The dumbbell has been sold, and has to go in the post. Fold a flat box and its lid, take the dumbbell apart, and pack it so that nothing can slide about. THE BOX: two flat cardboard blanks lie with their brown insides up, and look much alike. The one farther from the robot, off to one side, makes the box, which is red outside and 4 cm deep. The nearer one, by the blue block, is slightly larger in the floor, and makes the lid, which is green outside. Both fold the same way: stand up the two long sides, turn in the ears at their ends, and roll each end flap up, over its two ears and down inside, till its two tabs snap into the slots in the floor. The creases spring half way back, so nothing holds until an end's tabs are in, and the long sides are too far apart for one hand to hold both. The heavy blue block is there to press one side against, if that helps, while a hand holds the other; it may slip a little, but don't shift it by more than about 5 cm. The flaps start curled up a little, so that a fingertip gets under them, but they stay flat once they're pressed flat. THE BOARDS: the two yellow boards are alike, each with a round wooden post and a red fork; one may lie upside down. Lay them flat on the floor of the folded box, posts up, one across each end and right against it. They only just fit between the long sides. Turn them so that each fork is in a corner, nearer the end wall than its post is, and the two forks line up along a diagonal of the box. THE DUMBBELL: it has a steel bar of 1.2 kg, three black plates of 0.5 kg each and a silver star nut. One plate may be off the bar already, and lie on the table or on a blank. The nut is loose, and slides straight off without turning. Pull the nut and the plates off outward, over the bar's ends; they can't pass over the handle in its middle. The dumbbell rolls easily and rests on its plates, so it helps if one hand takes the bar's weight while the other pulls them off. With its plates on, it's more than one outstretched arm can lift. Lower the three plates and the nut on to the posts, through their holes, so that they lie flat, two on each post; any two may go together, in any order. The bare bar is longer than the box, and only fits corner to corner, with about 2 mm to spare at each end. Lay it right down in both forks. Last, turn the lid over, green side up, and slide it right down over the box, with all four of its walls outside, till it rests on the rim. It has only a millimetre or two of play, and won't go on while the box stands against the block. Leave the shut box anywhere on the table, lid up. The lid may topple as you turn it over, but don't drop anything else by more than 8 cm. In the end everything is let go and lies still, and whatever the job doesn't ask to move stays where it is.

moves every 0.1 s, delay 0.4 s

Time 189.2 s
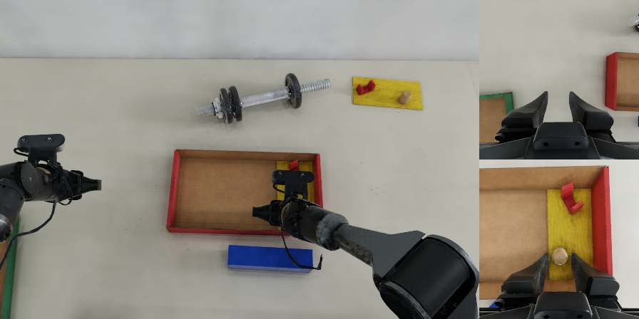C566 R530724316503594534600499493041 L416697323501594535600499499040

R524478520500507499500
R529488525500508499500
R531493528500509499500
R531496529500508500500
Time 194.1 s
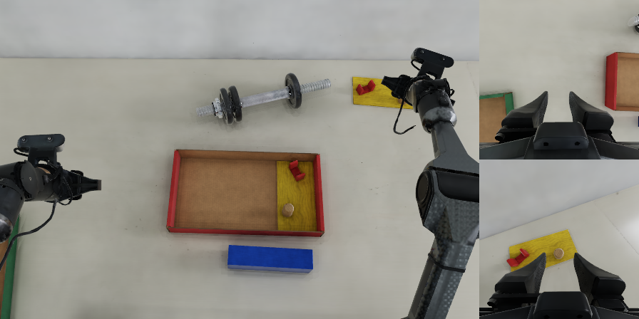C566 R612712392527578557591500458051 L416697323501594535600499499040

R501510504
R502519508
R502519507
R502519505
R502516505
R502513506
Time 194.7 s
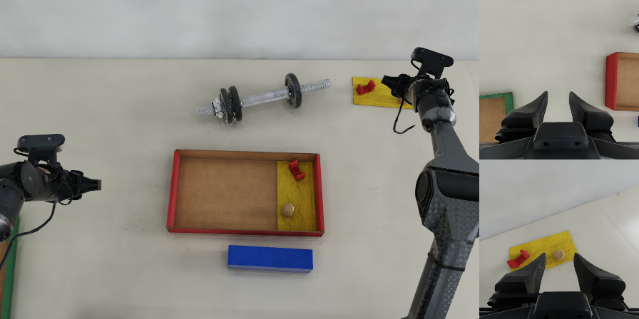C566 R612713393527577558591500458051 L416697323501594535600499499040

R502511505
R502507503
R502505502
R502505502
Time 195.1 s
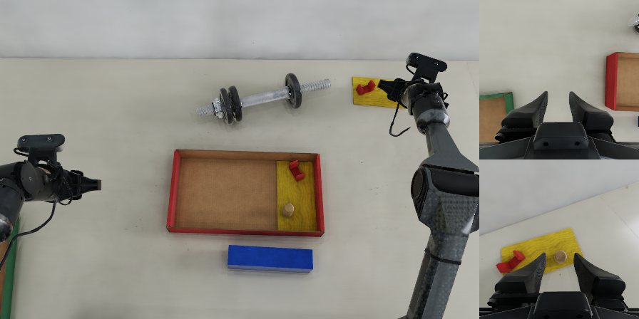C566 R612720395526578557591500458051 L416697323501594535600499499040

R502506502
R502508502
R502507502
R501504501
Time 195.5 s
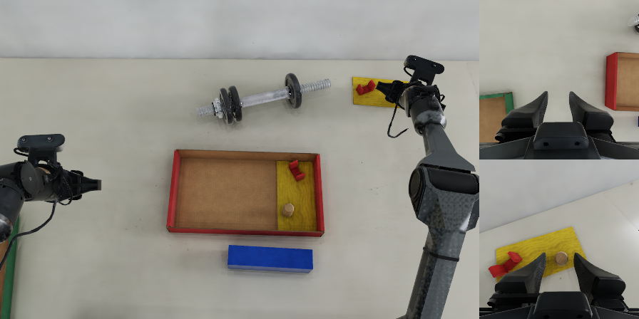C566 R612723396526578557591500458051 L416697323501594535600499499040

hold
R501499500501500499460
R501499500500500499460
R501499500500500500463
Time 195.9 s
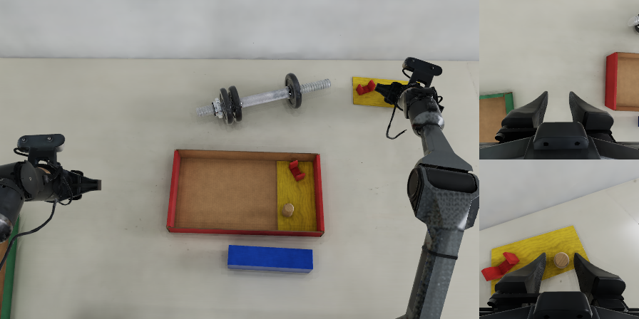C566 R612726396526578557591500458051 L416697323501594535600499499040

R501500499500500500476
R500500499500500500476
R500501499500501500476
hold
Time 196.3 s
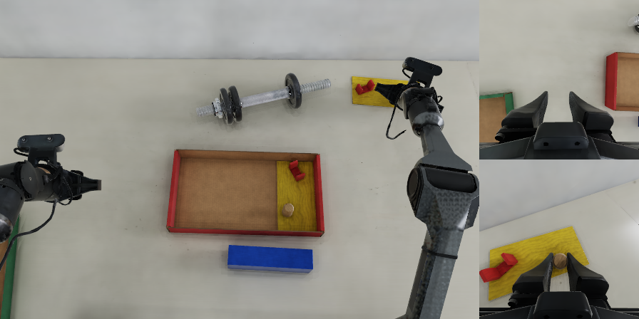C566 R613726397527577558591500458025 L416697323501594535600499499040

hold
hold
hold
hold
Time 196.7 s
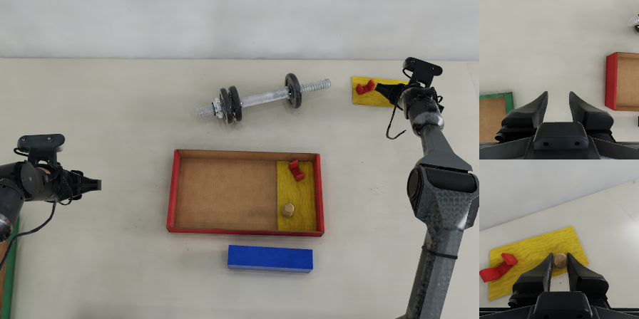C566 R613726396527577558591500458024 L416697323501594535600499499040

R499486499
R499471498
R499452498501497499490
R498435499504495499490
R486433494504491500490
R475439488502488500490
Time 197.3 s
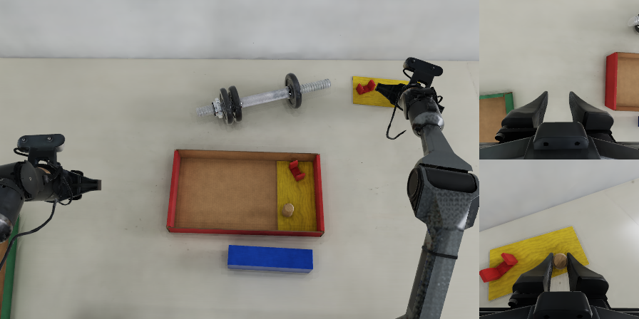C566 R613726396527577558590500457024 L416697323501594535600499499040

R465460482498487501490
R458479480495487501490
R456490480493487502490
R453494480493487502490
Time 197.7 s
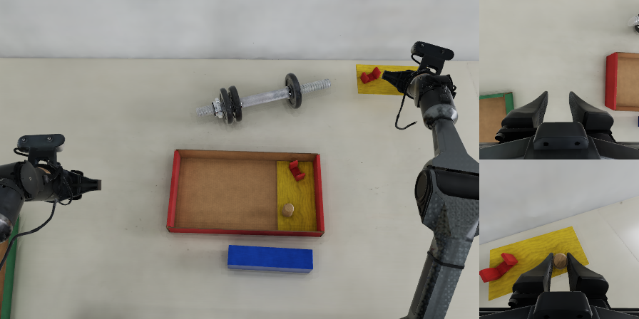C566 R612710396525575561593500462024 L416697323501594535600499499040

R454493480494487502490
R455491481496487502490
R455490481496487502490
R455489481496486502490
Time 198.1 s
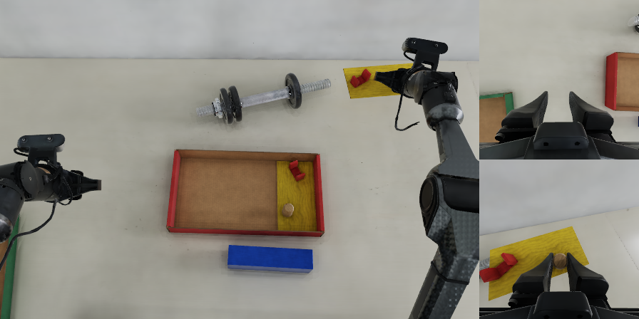C566 R600700390515578560597498477024 L416697323501594535600499499040

R456490481496486502490
R455490481497486503490
R454491480497485503490
R455491480497485503490
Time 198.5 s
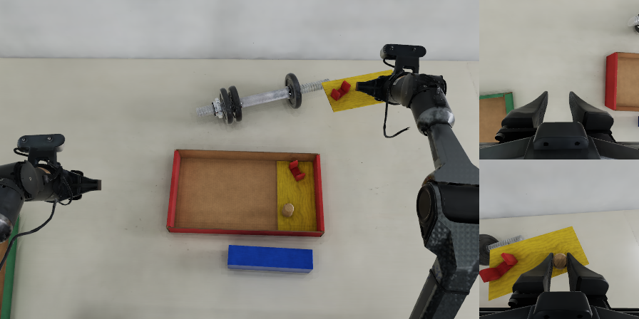C566 R587699384506582557600499491024 L416697323501594535600499499040

R454491480497485503490
R454491479498485503490
R455491479498485503490
R454493479498484503490
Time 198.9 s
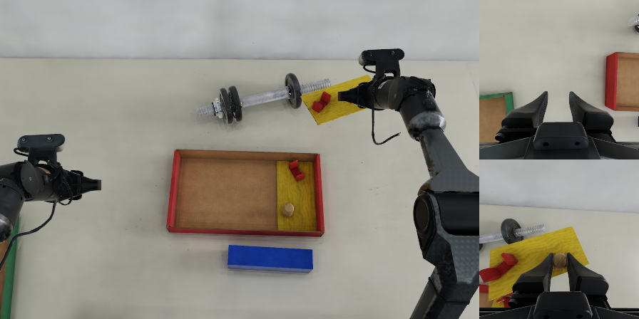C566 R574697378496584554600500507024 L416697323501594535600499499040

R454494479498484503490
R455496478497484503490
R454499478497484504490
R454501478496484504490
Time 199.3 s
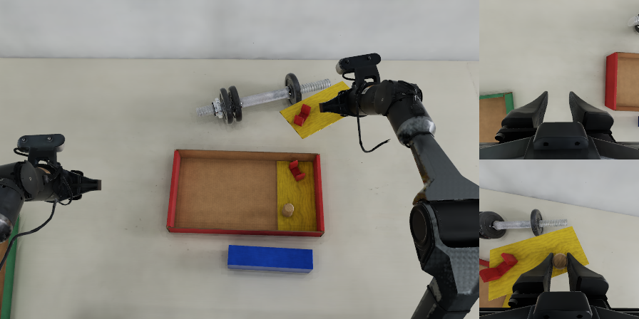C566 R560696372486585551597502523024 L416697323501594535600499499040

R455503478496484504490
R455503478496483504490
R454505477496483504490
R455506477496483504490
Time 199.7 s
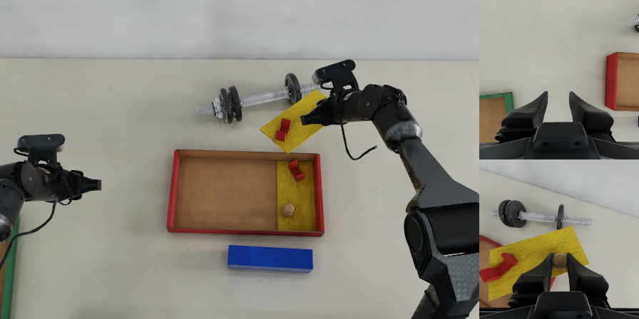C566 R547697366476586545592505539024 L416697323501594535600499499040

R454509476496483504490
R454511476496483504490
R455512476495483504490
R456512476495483505490
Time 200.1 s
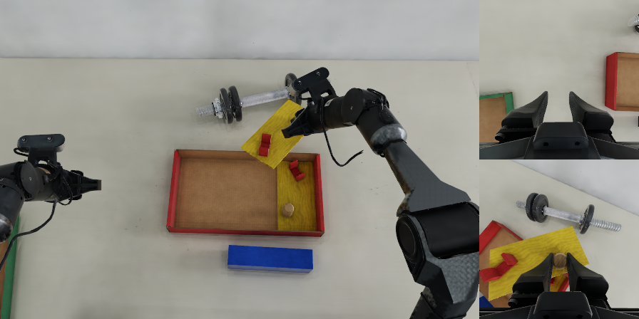C566 R534698361466586538584509554024 L416697323501594535600499499040

R455511476496483505490
R455508477497483505490
R454507477497483506490
R454506478497483506490
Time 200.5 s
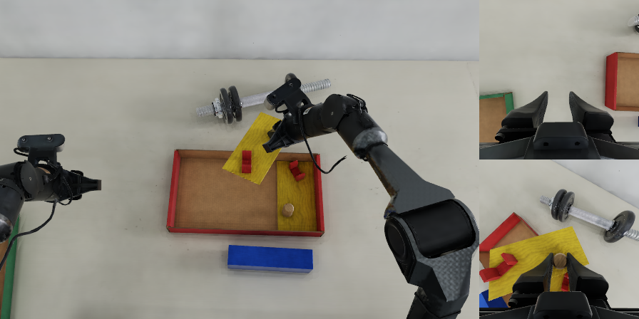C566 R521701355458586530573512568024 L416697323501594535600499499040

R457505479498484506490
R467502484498488505490
R472501486498490505490
R474500488498491505490
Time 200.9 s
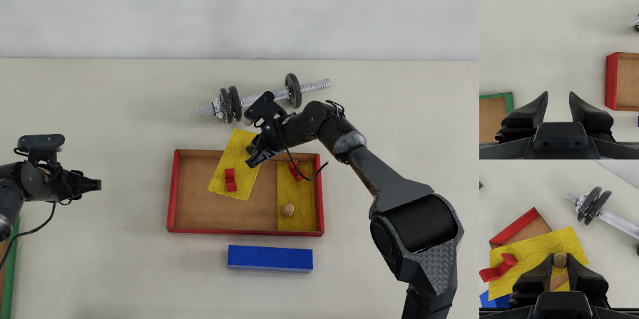C566 R508705348450585520559517579024 L416697323501594535600499499040

R475500488499491505490
R477499489499492504490
R479499489498493504490
R482498491498494504490
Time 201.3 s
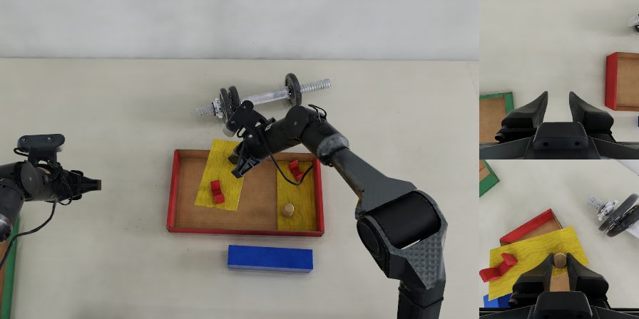C566 R499707344446583513549519585024 L416697323501594535600499499040

R484498491498495504490
R484498491498495504490
R484497491498495503490
R484497492498495503490
